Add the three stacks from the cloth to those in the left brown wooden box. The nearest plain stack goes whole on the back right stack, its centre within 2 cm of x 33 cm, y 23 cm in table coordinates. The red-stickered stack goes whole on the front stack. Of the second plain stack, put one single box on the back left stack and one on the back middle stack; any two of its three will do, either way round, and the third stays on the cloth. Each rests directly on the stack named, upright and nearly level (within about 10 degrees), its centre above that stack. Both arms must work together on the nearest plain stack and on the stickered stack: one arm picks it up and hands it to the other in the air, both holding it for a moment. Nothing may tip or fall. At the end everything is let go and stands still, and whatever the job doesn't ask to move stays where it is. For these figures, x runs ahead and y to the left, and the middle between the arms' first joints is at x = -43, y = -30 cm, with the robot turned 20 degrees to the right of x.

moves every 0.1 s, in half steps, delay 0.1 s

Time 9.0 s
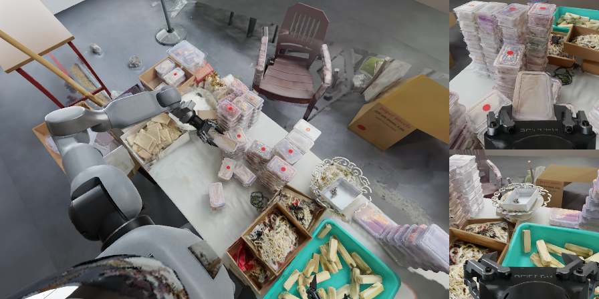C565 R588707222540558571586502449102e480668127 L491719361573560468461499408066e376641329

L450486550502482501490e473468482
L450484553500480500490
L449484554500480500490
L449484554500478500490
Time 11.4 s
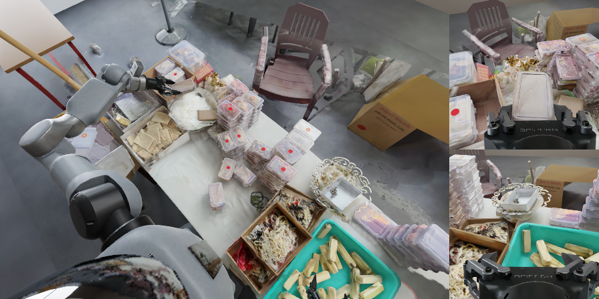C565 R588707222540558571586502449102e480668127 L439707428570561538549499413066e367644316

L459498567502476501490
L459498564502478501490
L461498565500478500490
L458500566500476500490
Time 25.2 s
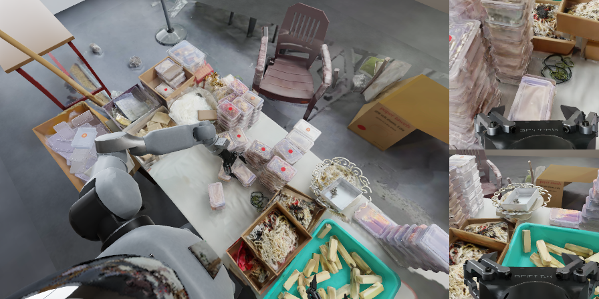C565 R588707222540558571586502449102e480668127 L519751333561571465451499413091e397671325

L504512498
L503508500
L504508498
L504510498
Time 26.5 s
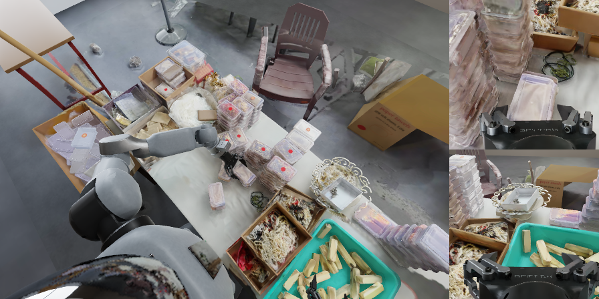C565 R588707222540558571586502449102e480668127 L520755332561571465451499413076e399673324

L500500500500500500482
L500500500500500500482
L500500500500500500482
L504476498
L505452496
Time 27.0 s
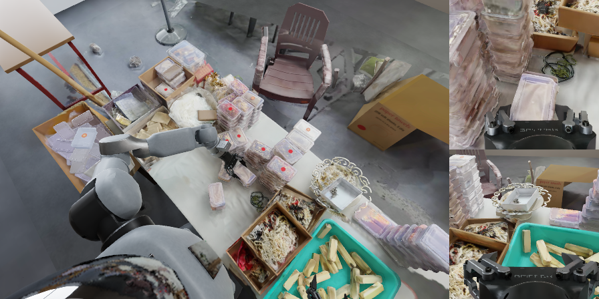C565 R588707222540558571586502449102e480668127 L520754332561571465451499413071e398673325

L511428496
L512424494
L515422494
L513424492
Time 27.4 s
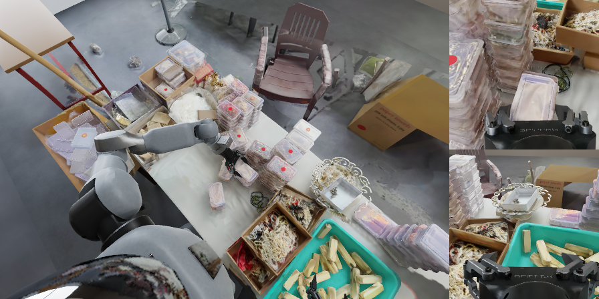C565 R588707222540558571586502449102e480668127 L522742332561571465451498413071e397670326

L509452494
L505482496
hold
hold
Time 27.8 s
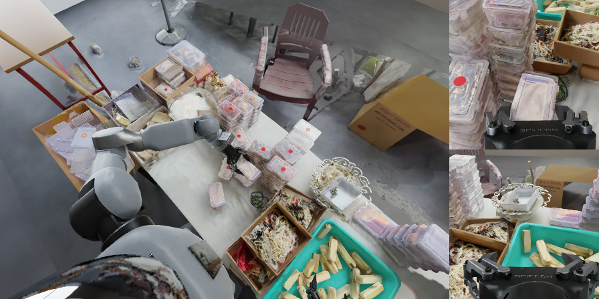C565 R588707222540558571586502449102e480667126 L523735331561571465451499413071e395667328

R485502514497494500485 L480484517500496500490
R469506524496488499485 L461472535500494500490
R466504529497486500489e521472468 L460470543502492501490
R464506528497488500500e526468465 L463472540500492500490
R461508528493486500500 L457472543500490500490
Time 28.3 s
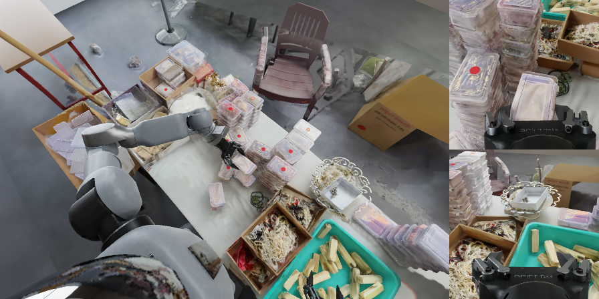C565 R583708226536559572589501455088e482665123 L516730337562571468455499411071e390662328

R459508531494484501500 L455472549500488500490
R460506533496486499500 L457476547501488498490
R459506531494486501500 L454480551501486498490
R459506531496486502500e536480475 L454480551500484500490
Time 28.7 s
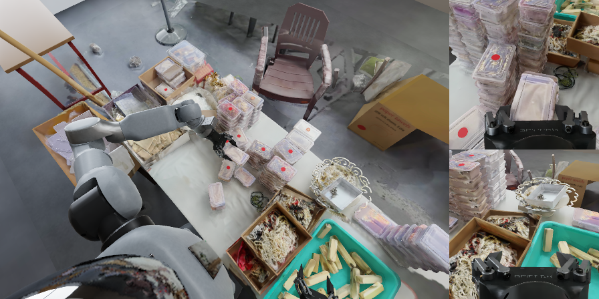C565 R576710232529563572593499463088e487662119 L507725347565571473463499407071e382653328

R462506531497486500500e542478474 L456482552502484501490
R458508529494486501500 L456484555502484501490
R460506530494488501500 L457484553500484500490e474472488
R462504531496488499500 L456484555500482500490e475480484
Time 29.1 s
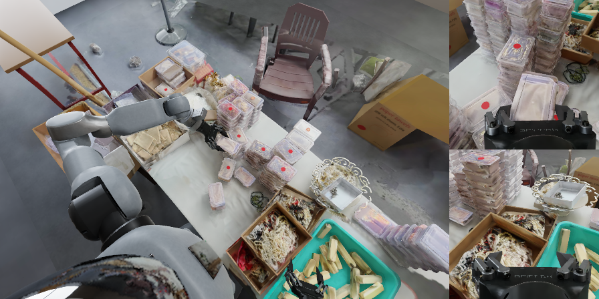C565 R569711238522565572596499472088e494659116 L498721357567571481475499403071e376644327

R460506533497488500500e546490485 L455484553500482500490
R460506533497488500500e554490485 L455484556500482500490
R458508529496486499500 L455484556500482500490
R460506530496488499500 L455484556500482500490
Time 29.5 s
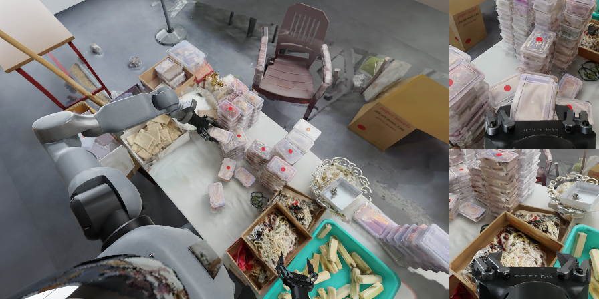C565 R561713244517567572598498479088e502658114 L489718368569571490487499401071e371641323

R462506531494488501500 L455486553500482500490
R460504533497488500500e558504499 L455486556500482500490
R463504532497488500500e570496497 L455486556500482500490
R458508529494488501500 L454486558501482498490
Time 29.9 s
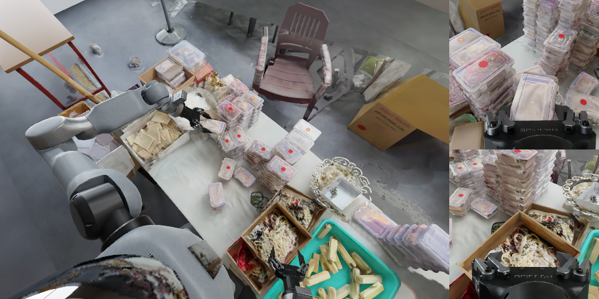C565 R553715250510570570599498488088e515659114 L479715380570571500501499400071e368643318

R461506528496490499500 L455488556500482500490
R457508527496488499500 L455490556500482500490
R457508527494488501500e632470522 L457488557500482500490
R460510527496488499500e632474534 L452492557500482500490e495492496
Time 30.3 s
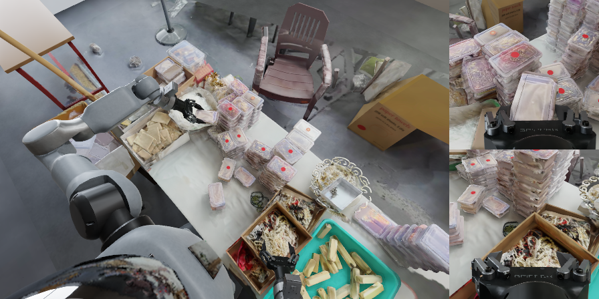C565 R547716255507572569600498493088e534655115 L472713390570571508512499401071e367644316

R460508527494488498500 L454490558500482500490e496488499
R461510525494488501500 L455492559500482500490
R463508530496488499500 L455490559500480500490
R465512526496492499500e587500563 L454492561500480500490
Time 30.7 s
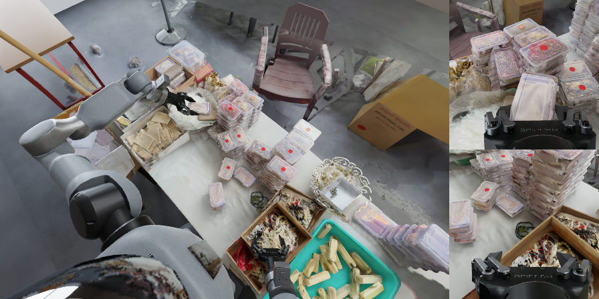C565 R539718261501575567600498500088e556653124 L463711401568571516525498403071e366643316

R464512525494490498500 L457490560501482498490
R465510526496490499500 L456492562500482500490
R466508529497492498500 L456490562500480500490e500480513
R464512528496494499500 L457492560502480501490e500478513
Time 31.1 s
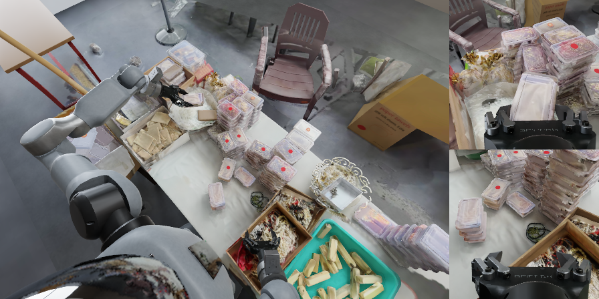C565 R531720266498577564600498505088e570654137 L455710413566571525538498407071e367643316

R461510528496492499500 L454498558502482501490
R464510528496492499500 L455496559500482500490
R464510528497492500500 L454496561500482500490
R466512529496494499500 L457494560500482500490
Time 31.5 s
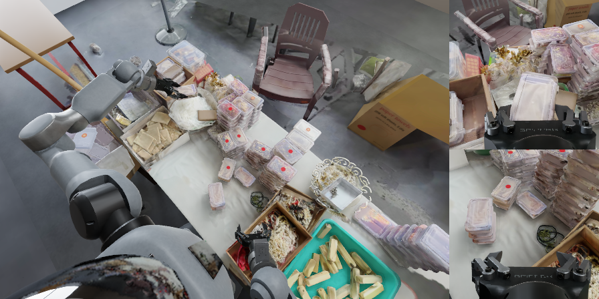C565 R524722271495579561600498510088e579658152 L446709424561571534549499413071e368640319

R464514528496494499500e527516583 L454496561500480500490
R463512530496494499500 L454496561500480500490e510470523
R465514526496496499500 L455498559500480500490e511464526
R462512527497494500500 L453500559502482501490
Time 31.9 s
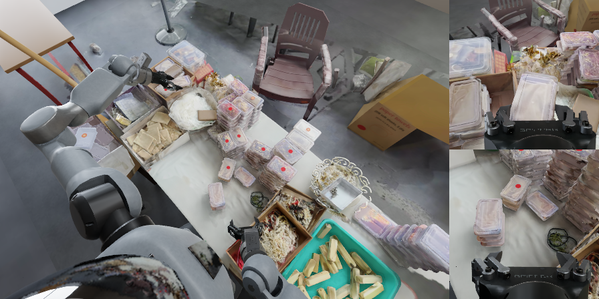C565 R517725276494581558599499513088e583662167 L438708436557571542561498421071e370636323

R461514525496494499500e507514573 L453500559500482500490
R465514526e505514579 L453496562500482500490
R464512528497496500500 L453496562502482501490
R464516525494498501500 L450500560500480503490
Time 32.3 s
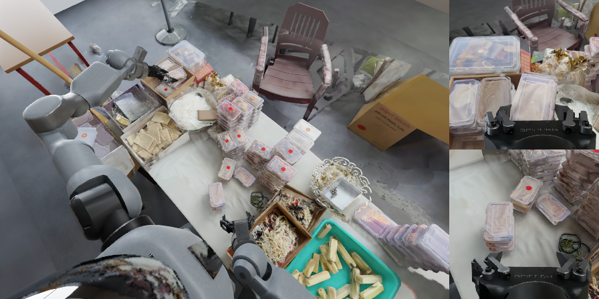C565 R509728281492583556599499516088e584667181 L430708448551571549571498429071e374632329

R464514528496498499500 L451500561500480503490e528508523
R461514525496498499500e497504580 L453494562500480500490e533530522
R464514525496500499500e502494584 L451498561501480498490
R470512527497498498500 L458498556501482498490
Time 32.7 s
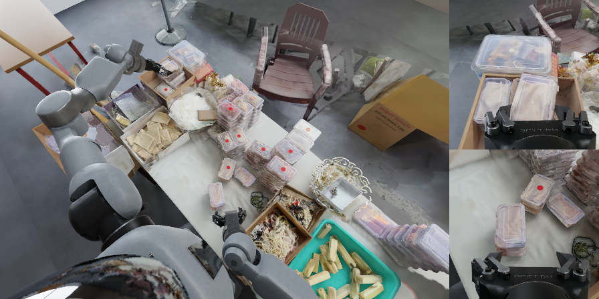C565 R501730286491585552599500516088e581670194 L421708460543572555579499439071e380634334

R473514520 L465498546500484497490
R478512516497500500500e500488553 L473496540500486497490
R485508506e511472551 L483498522500492500490
R494502511 L487498518501494498490
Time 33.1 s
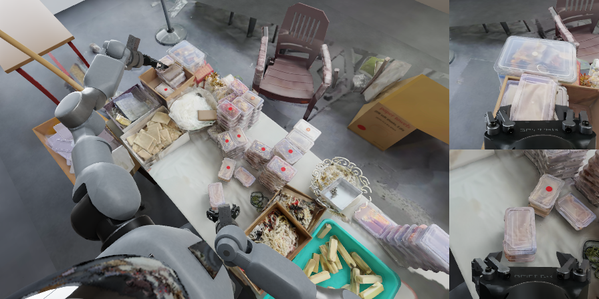C565 R496733289491586550599501516088e580670205 L416708469538571559585499447071e387640338

R492506507 L484500518500494500490
R490506507498500499500e505474546 L486500519500494500490
R489506504e510464553 L488498516
R497502510 L492500511500496497490
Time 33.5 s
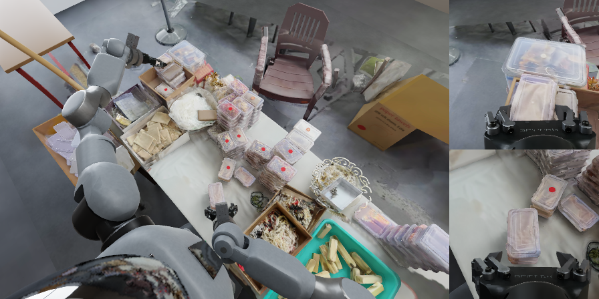C565 R494733291491586550599501516088e581666212 L413708472535571561587499450071e391640340

R496506505 L492500511
R496504505497500500500e504474531 L493500510500496500490
R495504504e507468538 L493498510e506494505
R498500509 L494500508
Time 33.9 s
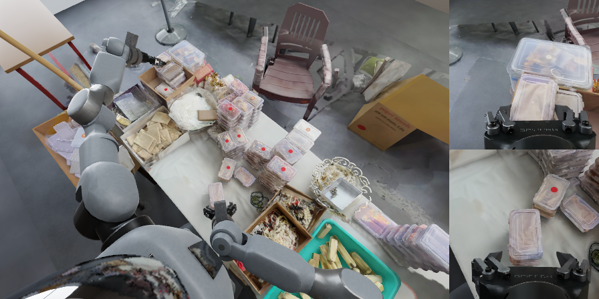C565 R493734292491587549599501516088e582662218 L412708474534571561588499452071e394640342

R496504502 L494498508500498500490
L495500504
Re502490511
Re502490511
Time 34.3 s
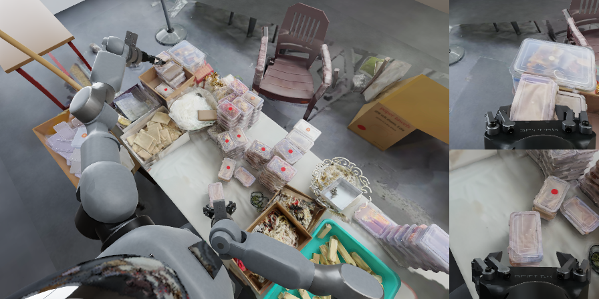C565 R492734292491587549599501517088e582660221 L411708475534571562588499453071e396640344

hold
hold
hold
R493524512500498500500 L502508501
R489542524500496500500 L502514504
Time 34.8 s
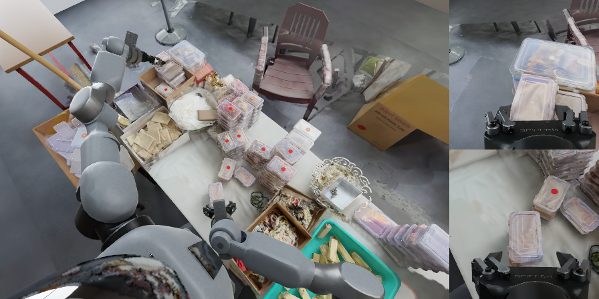C565 R492735293491587549599501517088e582660222 L411708475534571562588499453071e396640344

R492546524 L500516503
R493536520498498499500 L499512502500498500490e503504500
R495530514 L497510500
R497526510 L500510500
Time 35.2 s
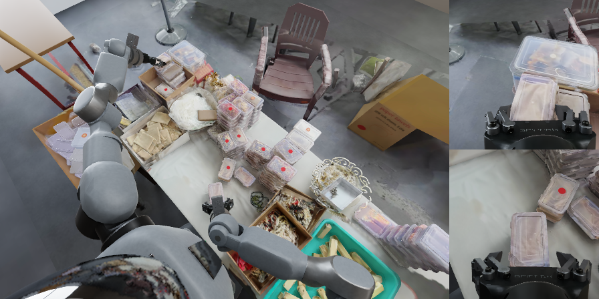C565 R490742297490587549598501519088e579662225 L411711476533571562589498454070e398640344

R498524506 L500510500
R498518506 L500506500
R499514504 L500504500
R498512503500498500500 L500504500
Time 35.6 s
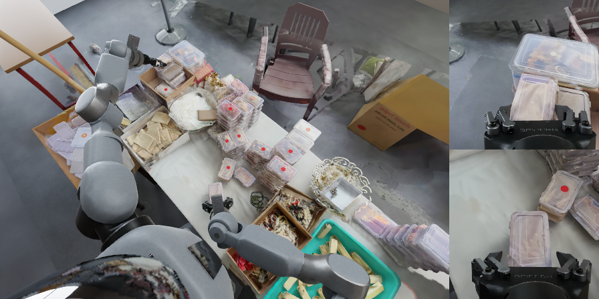C565 R490747299490587548598500519088e578663226 L411712476533571562589498454070e399641345

R498512503 L500506500
R500510503 L500504500
R500510503 L500504500
R496508502
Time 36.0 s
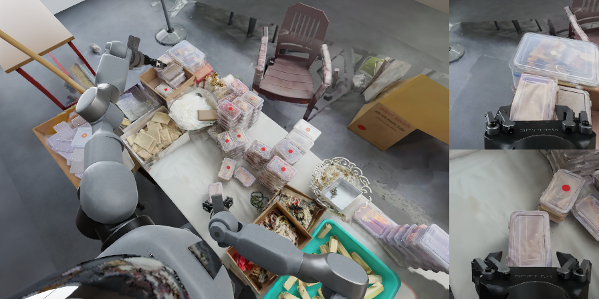C565 R490749300490587548598500520088e577663226 L411713476533571562589498454070e400641345

R499506502
hold
hold
hold
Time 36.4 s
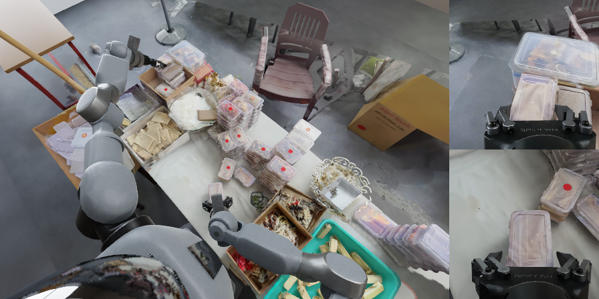C565 R489750300490587548598500520088e577664227 L411713476533571562589499454070e400641345

hold
R500500500500500500464 L502502501500500500514
R500500500500500500464 L500502500500500500506
R500500500500500500474
R500500500500500500488
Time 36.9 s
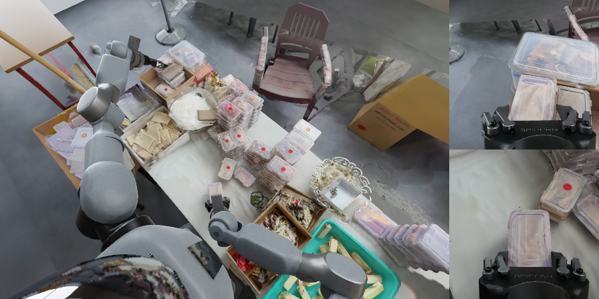C565 R489750300490587548598500520064e577664227 L411714476533571562589499454077e400641345

R500500500500500500488
R498500499500500500488
hold
R500478497 L497480498
R501454496 L493462492
R500434500 L488450489
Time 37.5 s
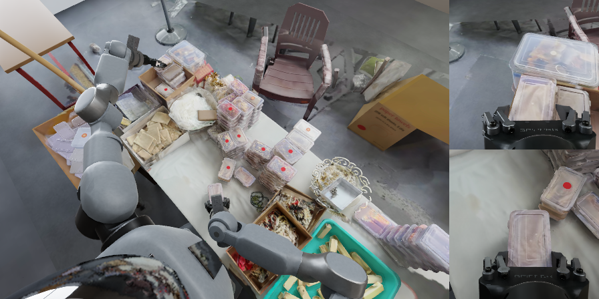C565 R489746299490588547598500520065e577662227 L410710475533571562589498455076e396640343

R503428500 L493452482
R501426498 L490454480
R501426498 L486456475
R500452503 L494476485
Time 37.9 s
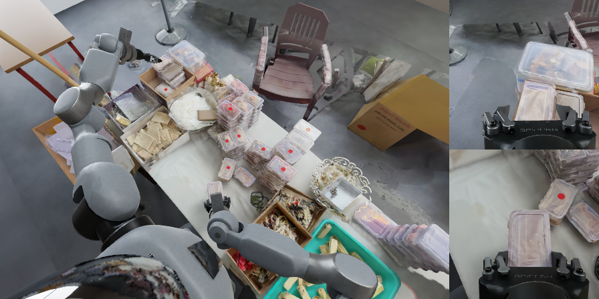C565 R490735298490588547598500520065e580659227 L407701472533571562589498455076e387636339

R499480504 L502496494
R502496501 L505506496
R502496501 L502504497
R502496501 L501504498
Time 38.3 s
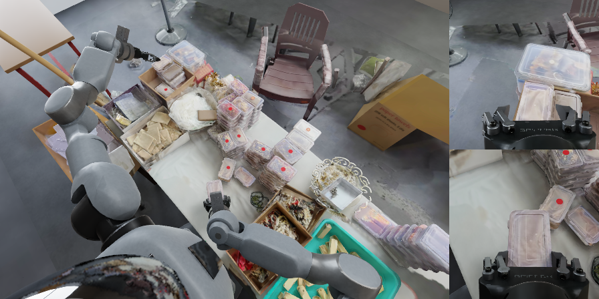C565 R489731298490587548598501520065e580657227 L407699471533571562589499454076e384634338

R502496501
R502496501
R502496501
hold
hold
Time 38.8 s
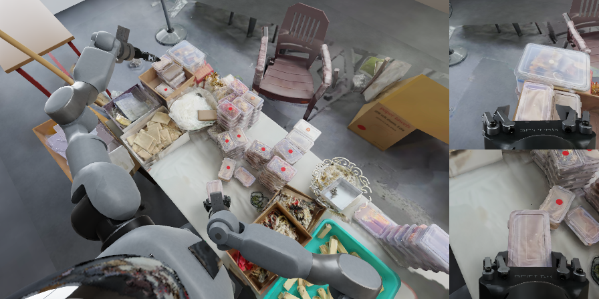C565 R490731298490587548598501520065e581657227 L407699471533571562589499454076e383633337

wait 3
R502500504500494500490 L512500471501506498516
R504500505500490500490 L524500445501510498516
R508500506501490498490 L532502431502514504511
R508502506500488500490e517448518 L545510424499518504500e518312509
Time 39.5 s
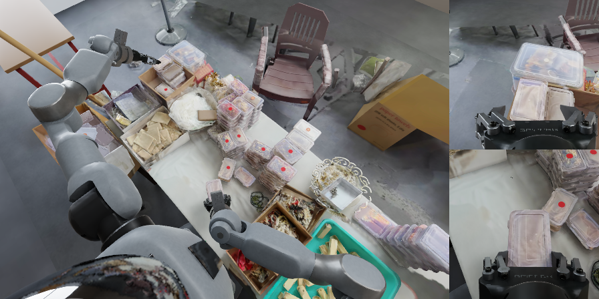C565 R490730299487587548597500526065e582653228 L410696465538568562587497450091e379619334

R509502504500484500490e519434522 L535524411498516506500e530342507
R514500511501484496490 L523532407495516506500e524392495
R511502506500486497490 L528524413496516502500
R508502506500486500490 L537508425498514499500
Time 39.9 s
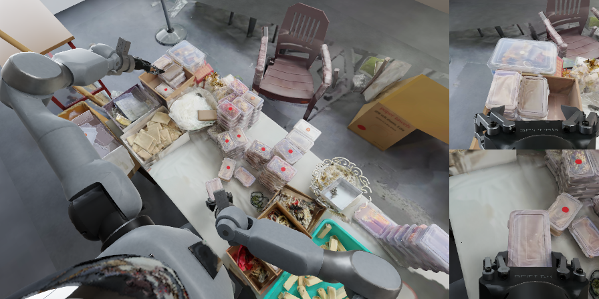C565 R491730300482587547593501536065e585645230 L415699451542570558582499442092e382596334

R511502506498486499490e510438520 L536506429500512500500
R512502507498486499490e507428528 L537508431501512498500
R513500510501484498490 L537508428500514497500
R512502507501484498490 L536506429500514497500
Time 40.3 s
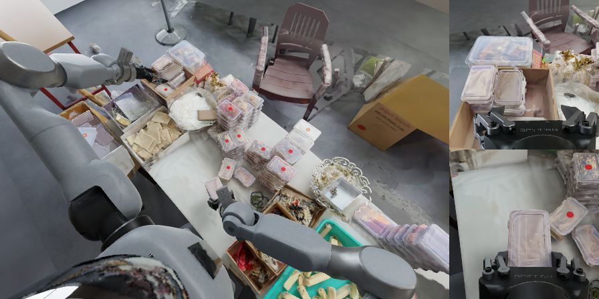C565 R491729301476587544589501546065e587635232 L421700437548569555576499435092e383586332

R511504506500486497490e501452516 L535502431500512497500
R511502508500486497490e497446520 L535504431498512499500
R510500507500484497490 L535504431500514500500
R511502508498486499490 L536504432501514498500
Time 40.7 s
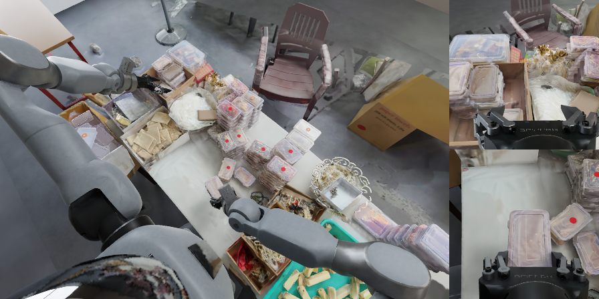C565 R493729302471587541582500557065e587626235 L428700422554568550569499427092e385579329

R510502507500486500490 L535506431500512497500
R511502508501486498490e494458515 L535506431500512497500
R511502506498486499490e491456518 L535504431501512498500
R510502510500484497490 L536504432501512498500
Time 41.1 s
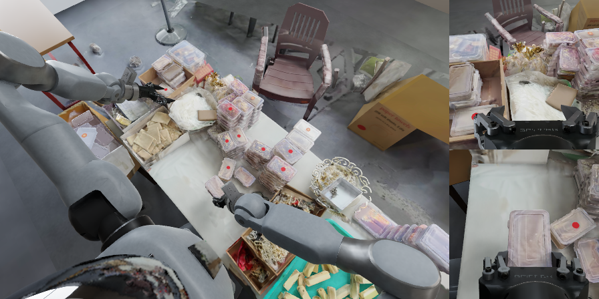C565 R494728303467587537576501565065e587621236 L433702411558567546563499422092e386575328

R510502510501484498490 L536504432500514497500
R510502507500486500490 L535504431500514497500
R511500508500486500490 L533502432501512498500
R510500510501486498490 L536504432500512497500
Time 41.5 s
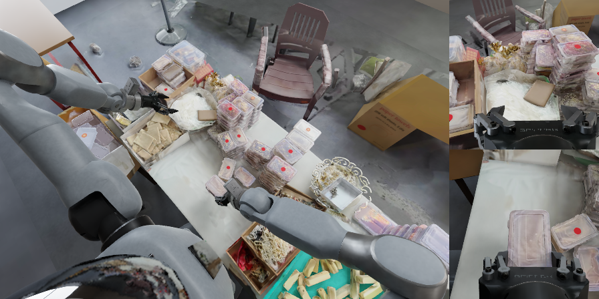C565 R495728304463587533568501574065e586615237 L439702397563566541555499417092e387572326

R510500510501486498490 L536506432500512497500
R507502508498484499490 L533506432500512500500
R508502509498484499490 L535506431498512499500e490496487
R509500512500486500490 L535506431500512497500e482502487
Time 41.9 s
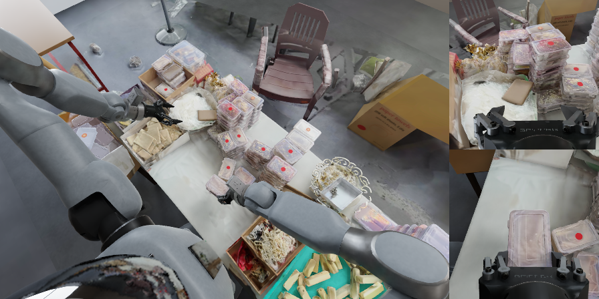C565 R496728305460587529559501581065e585612239 L445704384566566535547499412092e388569325

R510500510500486500490 L535506434501512496500
R510502510501486498490e499504502 L538504433500512497500
R510502510501486498490e501510498 L537506435500512497500
R506500509499486502490 L538506433500512497500e483506490
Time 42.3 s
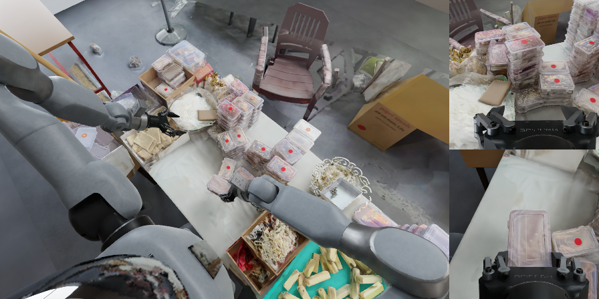C565 R498728306457587523547500588065e583610240 L453705369571565528538499407092e386570324

R506498512499486502490 L535508434500512497500e477512488
R509498512500486500490 L538506433500512497500
R508500509501486498490e503514500 L537506435500512497500
R508502509501486498490e505524496 L539506435500512497500
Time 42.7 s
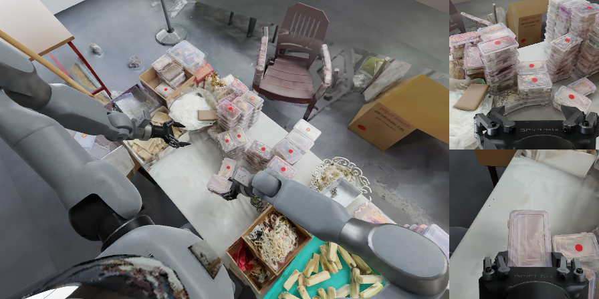C565 R499727308454587519538500592065e583609241 L458707358573564523530499405092e384571323

R503498510499486502490 L539508435500512497500e483518500
R507498510499486502490 L541508433500512497500e480522497
R506498512500486500490e499518502 L538508436500510497500
R508502509500486500490e504528498 L537508435500512497500
